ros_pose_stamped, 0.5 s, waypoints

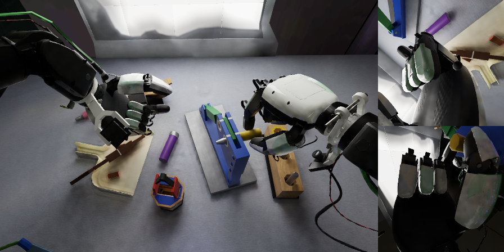R 397 -78 130, -10 86 -50, -95 -24 -22, 16, tips 47 92 68, 47 51 70, 23 73 8, 36 71 -7, 49 71 -22. L 488 90 133, 53 -83 -16, -2 17 -98, 38, tips 27 -105 77, 27 -40 80, 18 -73 13, 35 -70 1, 50 -70 -13. Camera 166 30 500, 57 2 -82, -2 -100 -4
right_pose: {position: {x: 0.3975, y: -0.0780, z: 0.1302}, orientation: {x: -0.714, y: 0.488, z: 0.329, w: 0.379}}
right_gripper: {position: 0.0157}
right_thumb: {thumb_x: 0.0475, thumb_y: 0.0922, thumb_z: 0.0675}
right_index: {index_x: 0.0473, index_y: 0.0511, index_z: 0.0704}
right_middle: {middle_x: 0.0232, middle_y: 0.0727, middle_z: 0.0084}
right_ring: {ring_x: 0.0363, ring_y: 0.0714, ring_z: -0.0073}
right_little: {little_x: 0.0490, little_y: 0.0712, little_z: -0.0217}
left_pose: {position: {x: 0.4880, y: 0.0900, z: 0.1335}, orientation: {x: -0.185, y: 0.739, z: -0.616, w: 0.203}}
left_gripper: {position: 0.0381}
left_thumb: {thumb_x: 0.0268, thumb_y: -0.1053, thumb_z: 0.0767}
left_index: {index_x: 0.0273, index_y: -0.0395, index_z: 0.0800}
left_middle: {middle_x: 0.0178, middle_y: -0.0732, middle_z: 0.0126}
left_ring: {ring_x: 0.0347, ring_y: -0.0701, ring_z: 0.0012}
left_little: {little_x: 0.0504, little_y: -0.0704, little_z: -0.0132}

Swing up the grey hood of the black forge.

right_pose: {position: {x: 0.3973, y: -0.0779, z: 0.1301}, orientation: {x: -0.715, y: 0.488, z: 0.329, w: 0.378}}
right_gripper: {position: 0.0000}
right_thumb: {thumb_x: 0.0475, thumb_y: 0.0927, thumb_z: 0.0677}
right_index: {index_x: 0.0473, index_y: 0.0505, index_z: 0.0706}
left_pose: {position: {x: 0.4823, y: 0.1166, z: 0.1403}, orientation: {x: 0.093, y: 0.754, z: -0.592, w: 0.270}}
left_gripper: {position: 0.0444}
left_thumb: {thumb_x: 0.0269, thumb_y: -0.1048, thumb_z: 0.0766}
left_index: {index_x: 0.0273, index_y: -0.0400, index_z: 0.0798}
